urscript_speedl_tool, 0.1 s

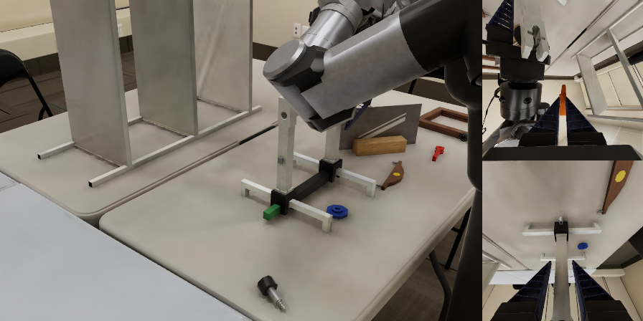R 232 495 1168, -30 89 -34, 76 1 -65, 43. L 197 299 1208, -9 61 79, -98 -19 3, 13. Camera 640, 0 45 89, 100 0 0

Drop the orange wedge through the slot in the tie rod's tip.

speedl(in_tool([0.000, 0.000, 0.000, 0.00, 0.00, 0.00]), a=5) # right
rq_move(149) # right
speedl(in_tool([0.000, 0.000, 0.000, 0.00, 0.00, 0.00]), a=5) # left
rq_move(255) # left
